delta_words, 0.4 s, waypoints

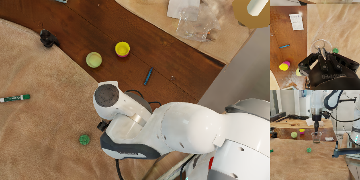R -82 1278 261, -1 100 1, -63 0 -78, 16. Camera 1393, 0 96 28, 100 0 0

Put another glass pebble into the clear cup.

R right 4 down 38 near 1 tipnear 1 close 13
